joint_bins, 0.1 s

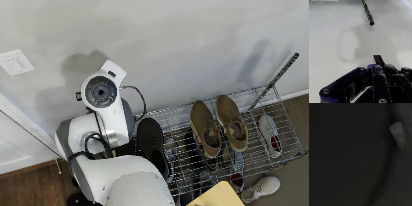R joints -9 -8 0 -140 6 157 7, 567 -90 300, 42 -4 -91, 32 94 10, 1. Camera 132 -27 1256, 30 -19 -93, -54 -84 0

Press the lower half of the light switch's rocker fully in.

129 128 134 134 123 127 139 0
